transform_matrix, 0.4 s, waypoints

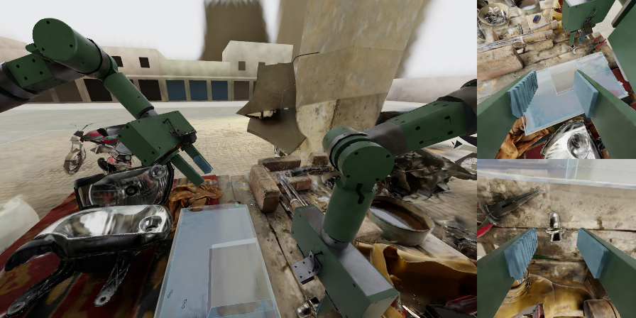R 302 -154 65, 1 0 -100, 98 22 1, 50. L 442 81 251, -12 -63 -76, -99 17 1, 48. Base. Camera 132 -3 430, 91 0 -42, 0 -100 0
right matrix: -0.219 0.976 0.006 0.302 0.976 0.219 0.004 -0.154 0.003 0.007 -1.000 0.065; gripper: 0.050
left matrix: -0.125 -0.985 -0.115 0.442 -0.755 0.170 -0.634 0.081 0.644 0.008 -0.765 0.251; gripper: 0.048
base: 0.000 0.000 0.000

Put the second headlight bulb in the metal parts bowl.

right matrix: -0.254 0.967 0.006 0.300 0.967 0.254 0.005 -0.157 0.003 0.007 -1.000 0.018; gripper: 0.051
left matrix: -0.124 -0.986 -0.115 0.443 -0.754 0.168 -0.634 0.081 0.645 0.008 -0.764 0.251; gripper: 0.047
base: 0.000 0.000 -0.001
